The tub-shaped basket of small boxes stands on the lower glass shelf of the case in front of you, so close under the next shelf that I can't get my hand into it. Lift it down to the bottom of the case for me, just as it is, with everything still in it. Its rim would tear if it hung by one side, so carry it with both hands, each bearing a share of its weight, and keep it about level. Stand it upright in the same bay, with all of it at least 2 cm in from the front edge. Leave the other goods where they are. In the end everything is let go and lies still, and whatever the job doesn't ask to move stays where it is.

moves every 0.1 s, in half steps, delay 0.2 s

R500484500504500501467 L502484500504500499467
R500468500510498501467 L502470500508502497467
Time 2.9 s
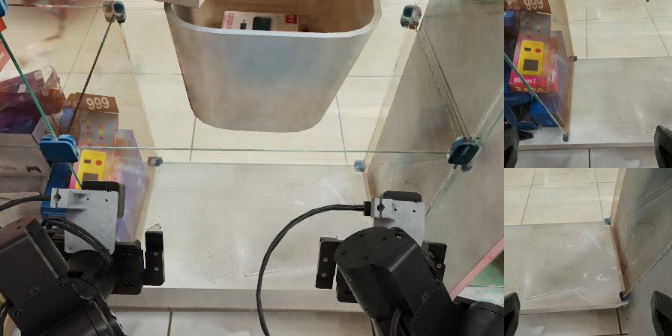C552 R537632318503555584600501495098 L456628321500553585600502499098

R500434502520496505484 L508438501519504494484
R503398504529496506500 L513406506527506493500
R505370511539496507500 L525386513533510492500
R508364517542496505500 L532382518536512490500
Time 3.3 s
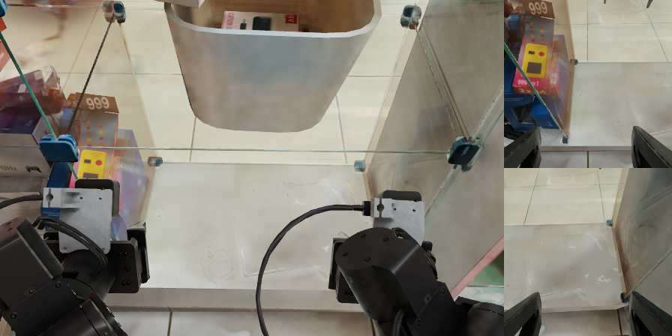C552 R537629318501553585600502497066 L456624321500549587600501500066

R511370528540496503500 L535384529536510487500
R512374536538496501500 L538392535535508482500
R504390547533492498500 L531406544529504480500
R495404556531486496500 L515418552525496477500
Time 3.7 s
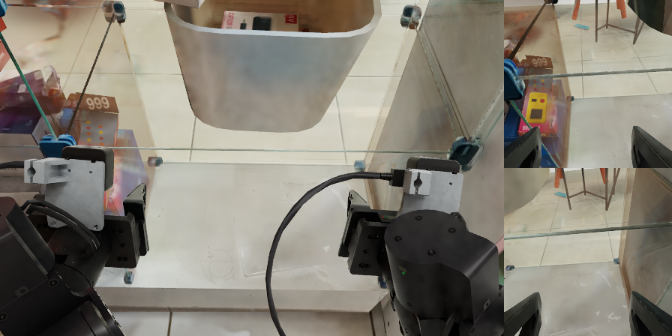C552 R538608322498532595599510499066 L460606324506530595600502493066

R488428549525484495500 L500438548517492478500
R483444538519482494500 L489454541512488481500
R484460518513484496500 L487468523508488487500
R487468504508488497500 L493476507505492493500
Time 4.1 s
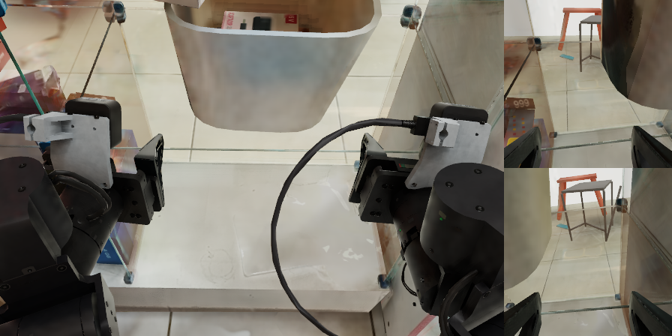C552 R539596331498517599599511500066 L465594332514516598599496487066

R492470497508492499500 L496480499504494497500
R497468494510496501500 L498478498506496499500
R501468494510498501500 L500480498
R503468494510498501500 L500480498
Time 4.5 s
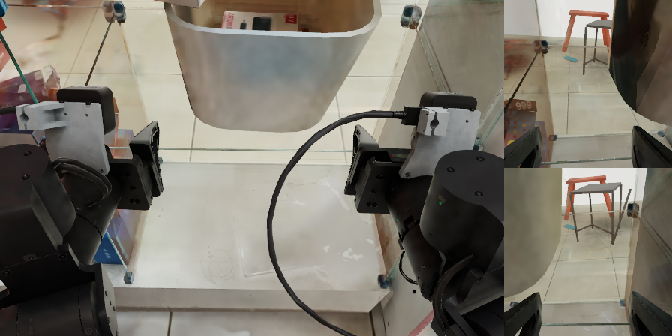C552 R537595333494516598599509505066 L464593334511515598599492490066

R501474494508498501500 L500484498
R501484496 L500488500
R500494498 L500496500
hold
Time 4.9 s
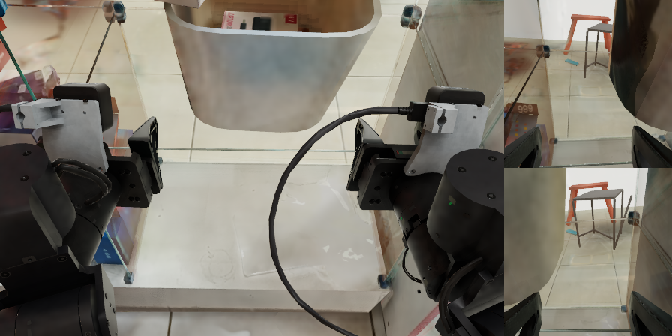C552 R537592333493513599599509506066 L464591334510513599599492491066

hold
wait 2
R504496519 L499498520499502508500
R505496539500500498500 L499496540500502514500
R506500577 L498500576500502514500
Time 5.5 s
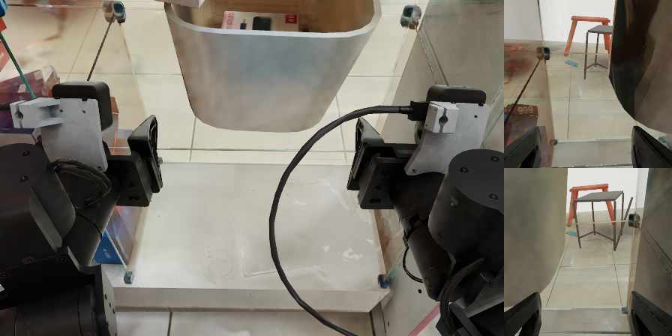C552 R538591333493512599599509506066 L464590334510512599599492491066

R500510607494496497500 L493506600499500510500
R498516623492492497500 L491508616497496506500
R496516626492490499500 L491508620497494506500
R498516625496490499500 L491508618499494504500
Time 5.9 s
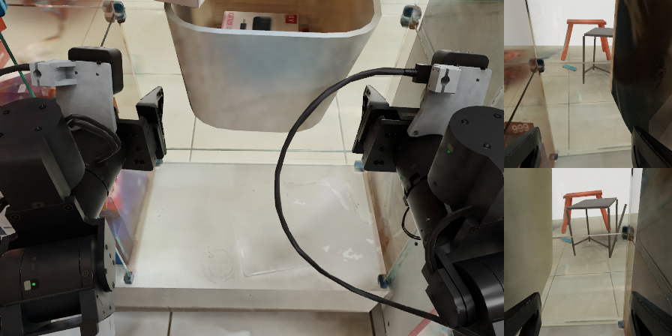C552 R541589346496510599600509503066 L464590347512512599599496488066

R501512619498492500500 L491512618498494504500
R502512609498492500500 L493506604
R503514605498494500500 L496502596
R499510585 L500498577
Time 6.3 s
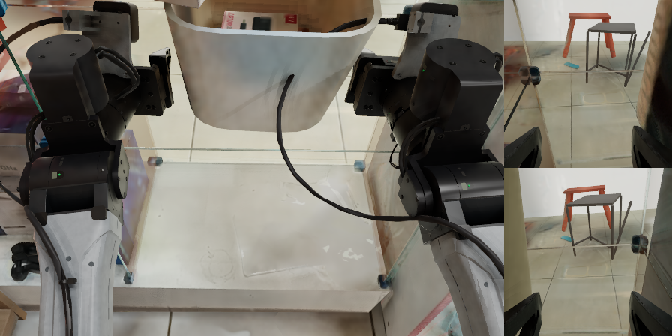C552 R542592368494512599599509505066 L463593370511515598599496489066

R495508568 L506496559
R486502545 L516492534
R478500529 L522490517
R452502514498488500500 L544488504504508502500
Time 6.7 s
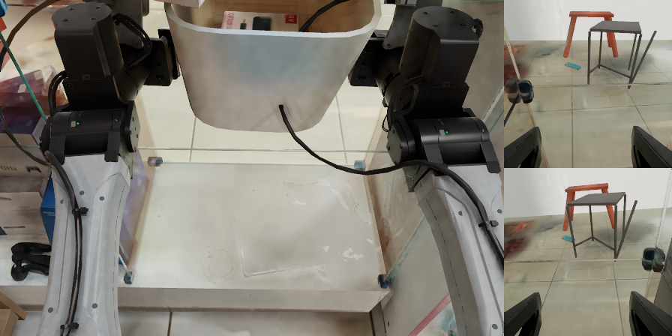C552 R542594382492513599599509507066 L464595384510516598599497490066

R427506507498478500500 L561488496504518501500
R407510498496468501500 L578490490502530498500
R378514492496456501500 L607490484502544498500
R357508485498444504500 L628482474504554497500
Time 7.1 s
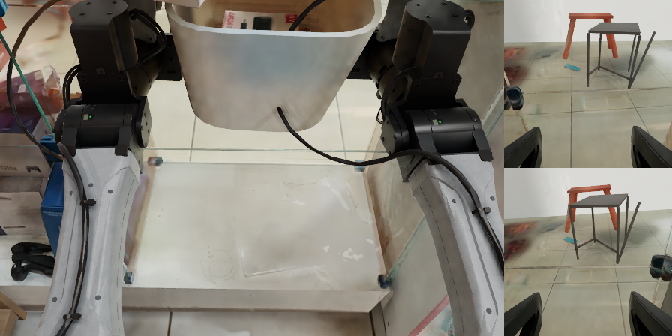C552 R540593384491513599599509508066 L467594385510515598600498490065

R336504477498434504500 L649476467505564495500
R336488475499436506500 L648460465507564495500
R338470473501436506500 L646442460509562493500
R340470471501436506500 L647442458509564493500
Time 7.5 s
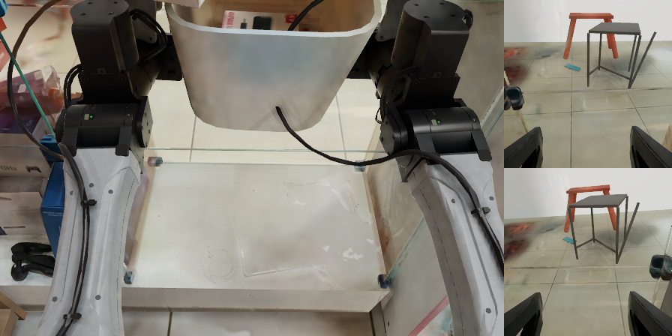C552 R540593384492513599599509507064 L467594386510515598600498491064

R340478471501436506500 L649446457511564493500
R342490472499436506500 L649460459509564495500
R342500474497436508500 L648470461507564495500
R342502475497436508500 L648468461507564495500
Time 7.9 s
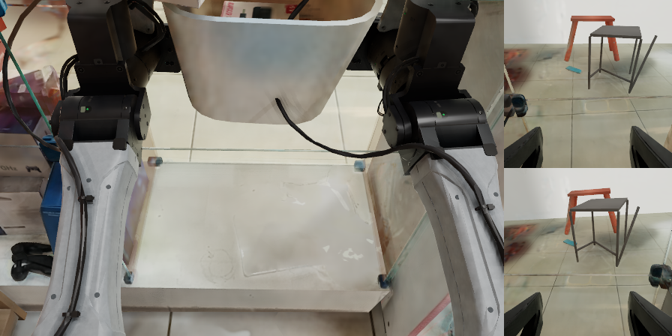C552 R539589383492512599599508508064 L467591386509514599600497491063

R342502475499436508500 L649468459507566495500
R342500475499436508500 L649468459507566495500
R342502475497436508500 L649468459507566495500
R342510455497436508500 L649476441505566495500
R343518437495434507500 L647482420505566495500
R353520402493436507500 L644484386504566497500
R365512378495436509500 L640474355506566497500
R382502356498438512500 L641462331510566497500
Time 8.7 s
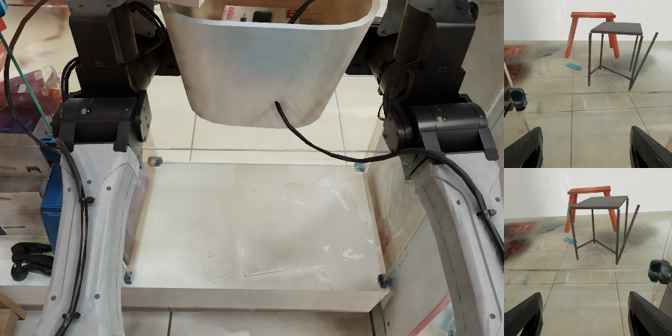C552 R539591381491513599599508508064 L467593384508517598600497492063

R399500348498440512500 L638460320512568498500
R409508347496440512500 L638472320508568497500
R416514354496440512500 L633480326507570495500
R417518360494440511500 L627488333507568495500
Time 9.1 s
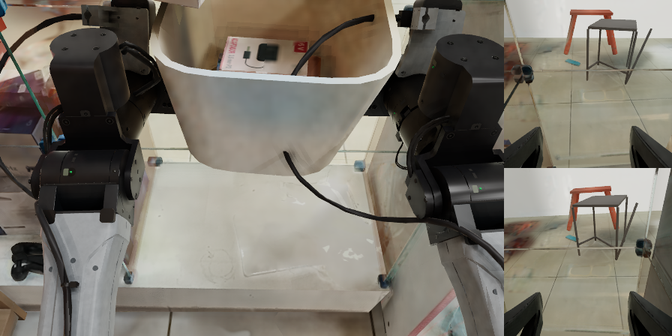C552 R541589360490512599599508509064 L469592364509517598600497491063

R417520362494440511500 L616492336505566495500
R414520368494440511500 L605496342505564495500
R411522376494440511500 L594498349505562495500
R411534396494442511500 L587514370505560495500
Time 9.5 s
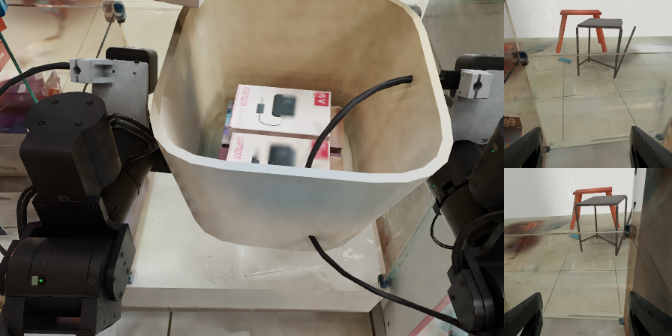C552 R544588336488511599599509511064 L473591341515516598599497486063

R414552416493446511500 L585530390503558494500
R417582441491448509500 L584558412502556496500
R419602455491448509500 L585578432502556496500
R419626471491448509500 L585602451502556496500
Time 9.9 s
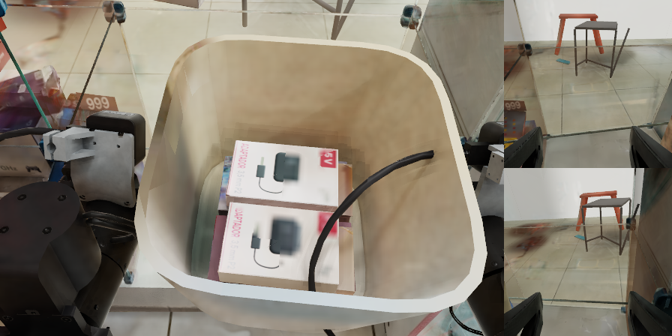C552 R543591320485508599599509514064 L473593324515514598599497485063

R418636481493448509500 L584614458505556495500
R419648487493448509500 L585626465505556495500
R419650487493448509500 L585628469503556494500
R419646489493448509500 L584626473502556496500
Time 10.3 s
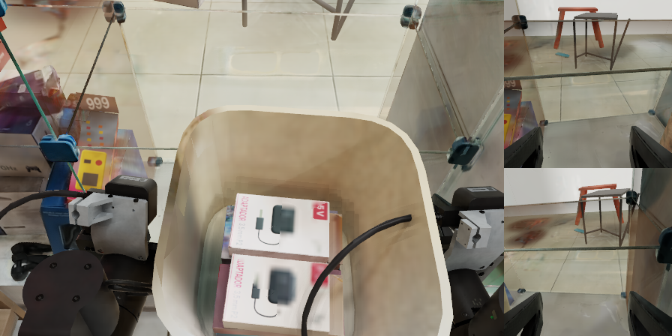C552 R543610317485509599599509514064 L473612320516514598599497485063

R418644491493448509500 L586622475502556496500
R416630507495446509500 L588610493505558495500
R417618519495446509500 L588598507505558495500
R413608545491446509500 L592590536501558496500
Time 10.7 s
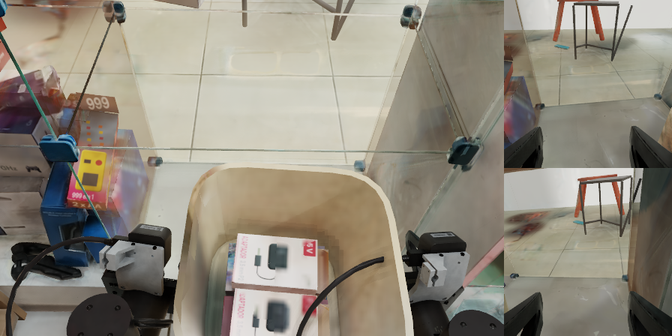C552 R543633319485509598599510514064 L473634321516514598599497485063

R411606563487446508500 L594586554497558496500
R403596582483444508500 L593576573492556497500
R392596589479444507500 L594576581488556496500
R379568593483446508500 L589548588492554497500
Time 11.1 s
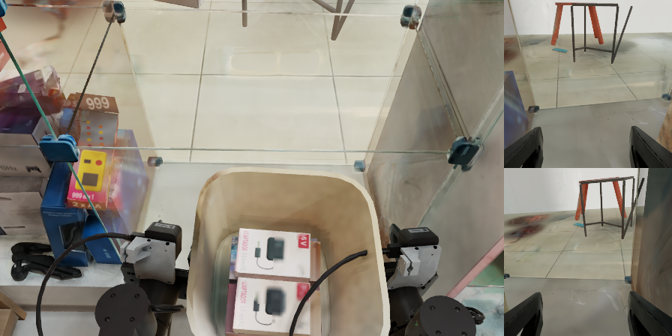C552 R543645331484506599598509516064 L473647333517510598599497483063

R367546594487448508500 L587526590496554498500
R357544592489448509500 L589526588498556498500
R353532594493448509500 L597520589501558496500
R349528593497448510500 L609514591504560497500
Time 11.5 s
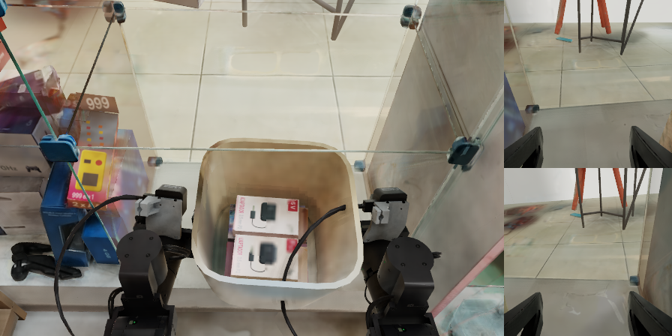C552 R541657352485512598599510514064 L470658354513517598599497488063

R345538591497448510500 L619524592504562497500
R342550586499446510500 L628538589504562497500
R338558584499444510500 L632546588504560497500
R341570572499444510500 L636560574504560497500
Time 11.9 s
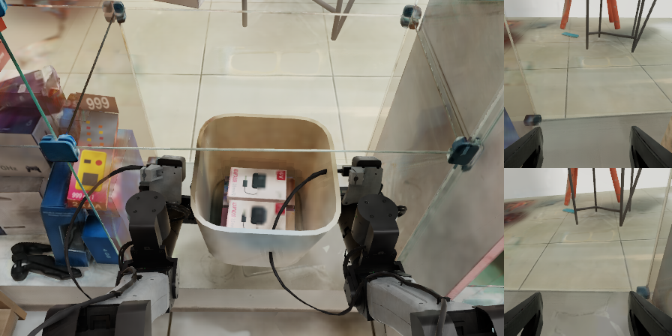C552 R539664373489514598599509509064 L467666374510518598599497490063

R347578563501444510500 L637568564504558497500
R348580535501444510500 L640572536502560496500
R351578515499444510500 L643570515502560496500
R353560495499444510500 L644554494502560496500
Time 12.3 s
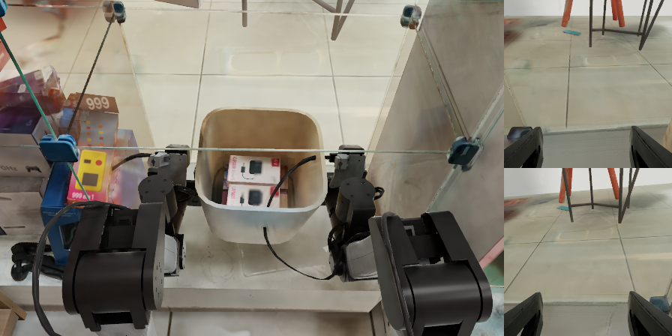C552 R538678389491514599599509507064 L466680391509518598600498491063

R352546487501444510500 L645540488502560496500
R353532483503444510500 L645526485505560495500
R353528483503444510500 L645522483505560495500
R353534479499444508500 L644530478501560496500
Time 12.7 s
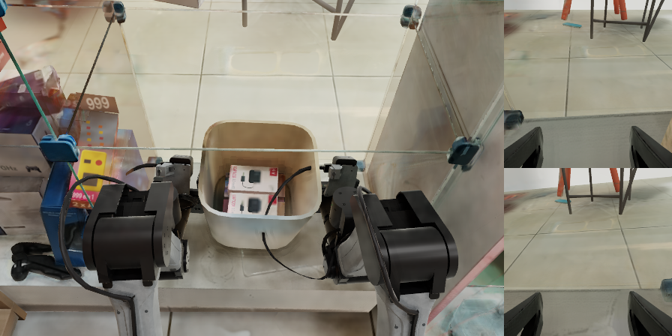C552 R538690392491515598599509507064 L465692393509518598600498492063

R356542475495444507500 L644536476498560498500
R356526475497444508500 L644522476499560496500
R356520475495444507500 L644514476498560498500
R356520473495444507500 L644514474496560498500
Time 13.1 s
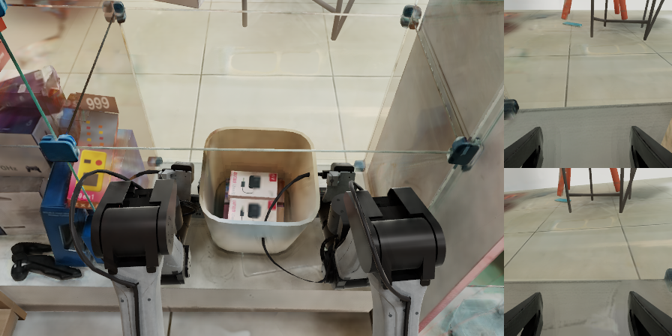C552 R538695393491514599599509507064 L465696394509517598600498492063

R356520473495444507500 L645514472496560498500
R356522473493444507500 L645514472496560498500
R354522473493444507500 L645514472496560498500
R356520473493444507500 L645514472496560498500
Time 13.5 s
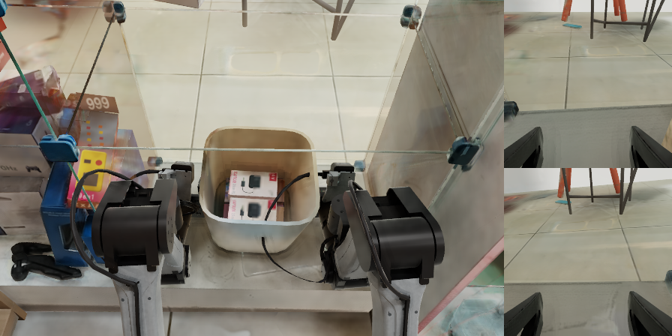C552 R538695393491513599599509508064 L465696394509517598600498492063

R356522473493444507500 L645514472496560498500
R392520480493458507500 L609510480496546499500
R429518485491474505500 L574506485496532501500
R463516489491488505500 L542502489496518503500
R499512492492500503500 L507496493496504503500
R513510492492502503500 L495494495498504504500
R527504493494504503500 L482486498499504504500
R531494480496502503500 L476478483501504504500
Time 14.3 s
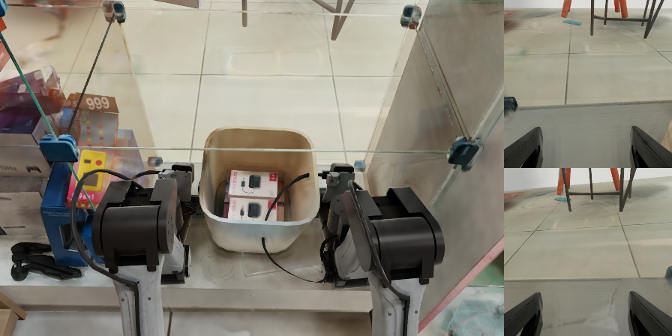C552 R538696393491515598599509507064 L465697394509519598600497492063

R533484464 L472468470501504504500
R517468432496500503500 L476450438
R504456408494498503500 L485442411498504504500
R496440391492498503500 L494434390494504503500
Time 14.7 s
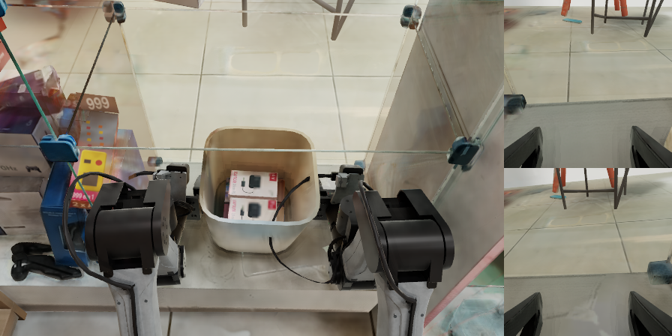C552 R543695390493517598599510505065 L462696391509519598600497491064

R495434380490500501500 L497424383494504503500
R494430376490500501500 L498416379494504503500
R494426378490500501500 L500414379496504503500
R491424380490500501500 L499410383497504506500
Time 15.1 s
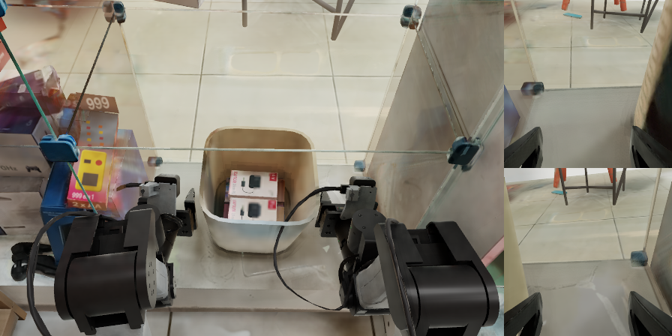C552 R543685373493522597599510505065 L461686374509526596600496491064

R493418384492502501500 L501410385497504506500
R494416388494502501500 L500406389497504506500
R496416393496504501500 L502404393499504504500
R499412411500504502500 L499396413505506505500
